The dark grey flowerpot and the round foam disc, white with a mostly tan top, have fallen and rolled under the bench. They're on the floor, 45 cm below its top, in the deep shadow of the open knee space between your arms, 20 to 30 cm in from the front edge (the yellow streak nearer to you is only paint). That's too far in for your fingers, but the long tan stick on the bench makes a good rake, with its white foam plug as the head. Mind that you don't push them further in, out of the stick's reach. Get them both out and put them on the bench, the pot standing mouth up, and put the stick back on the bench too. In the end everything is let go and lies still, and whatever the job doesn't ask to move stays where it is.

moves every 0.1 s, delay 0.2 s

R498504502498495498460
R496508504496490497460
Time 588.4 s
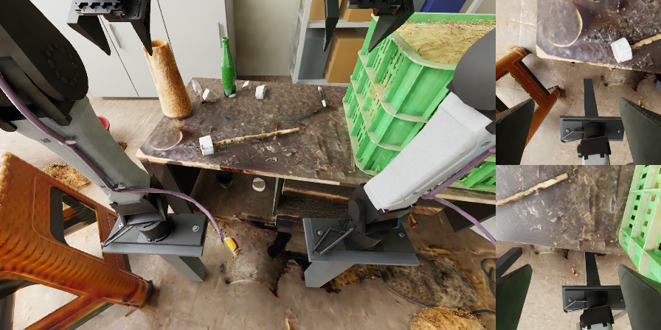C549 R552538361502588548600501494087 L437539364501589546600501497087

R493515507492481495475
R490520509490474494500
R488523511489467494500
R486523511489463494500
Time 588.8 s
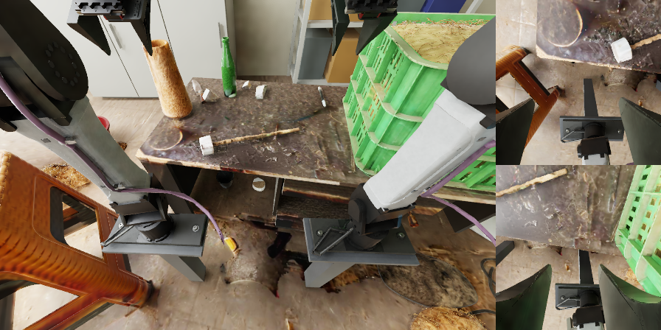C549 R551542362501590544600498503046 L437539364501589546600501497087

R485523511490460495500
R484523513491459496500
R484522513492458498500
R484522514492458500500
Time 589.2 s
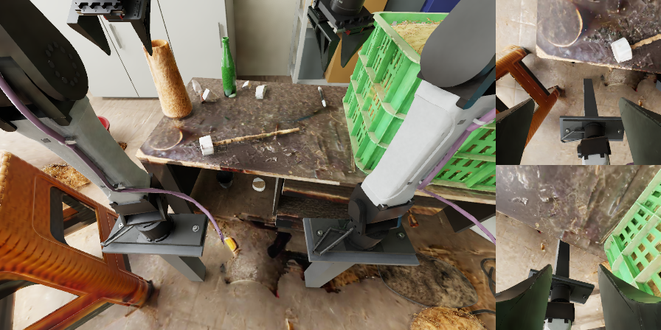C549 R548551366494596529593495537046 L437539364501589546600501497087

R483522515494457502500
R483523516495457503500
R482523515496457505500
R481525516496457507500
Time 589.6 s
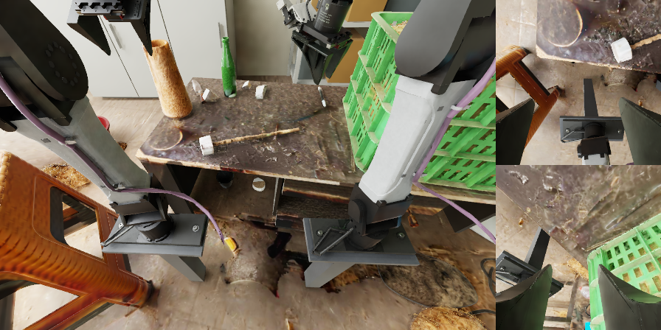C549 R545560369487598513572501570046 L437539364501589546600501497087

R481526517497457510500
R480527518497457512500
R480528518499458514500
R481529519500459517500
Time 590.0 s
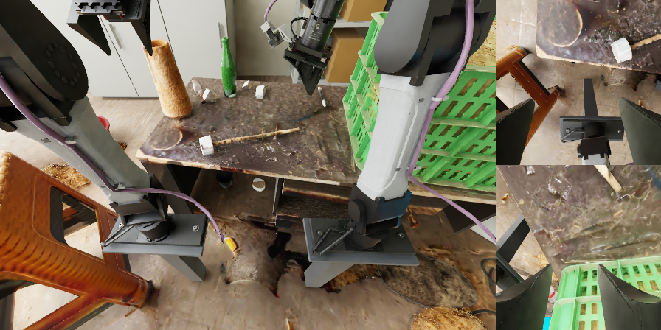C549 R541570374479598498538510592046 L437539364501589546600501497087

R483530520502461521500
R485533521502463524500
R492535523505469530500
R495536524507474534500
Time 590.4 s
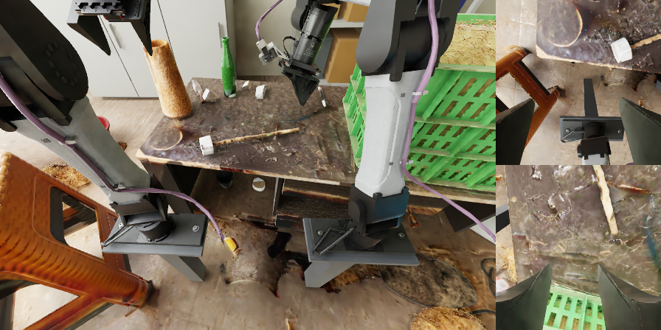C549 R536581378468593483498517598046 L437539364501589546600501497087

R499538522508482536500
R500541518508489535500
R496539511505493526500
R493534506504495517500
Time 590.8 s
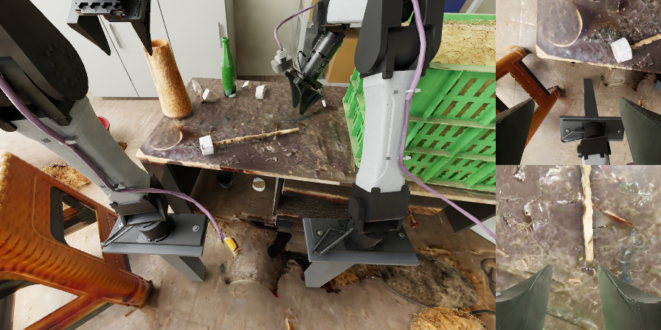C549 R538593384447581477473509596046 L437539364501589546600501497087

R491520503503497510500
R491509500501498507500
R493504500500499505500
R495504500500500504500
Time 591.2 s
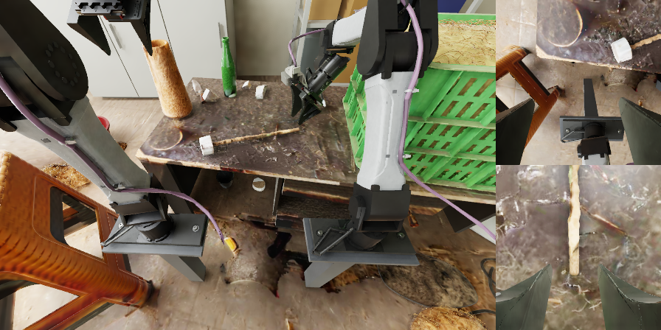C549 R539603387436574478469500595046 L437539364501589546600501497087

R496504500499500503500
R496504499
R497504500
R498503500
